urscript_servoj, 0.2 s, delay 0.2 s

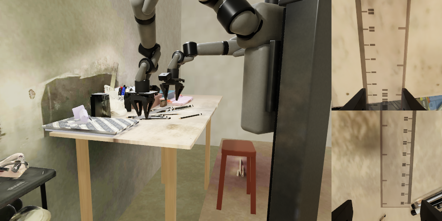R joints -59 3 -70 -88 -18 34 -80, 405 155 121, -9 12 -99, 79 62 0, 54. L joints -46 98 -69 -130 31 47 -29, 263 352 82, 2 -2 -100, -79 -61 -1, 28. Camera -612 684 268, 88 -43 -18, -44 -90 0
servoj([-1.0297, 0.0583, -1.2158, -1.5381, -0.3200, 0.5978, -1.3897]) # right
rq_move(103) # right
servoj([-0.8069, 1.7027, -1.2036, -2.2735, 0.5375, 0.8214, -0.5129]) # left
rq_move(176) # left

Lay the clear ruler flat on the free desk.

servoj([-1.0300, 0.0328, -1.2183, -1.5282, -0.3182, 0.6172, -1.3883]) # right
rq_move(101) # right
rq_move(196) # left
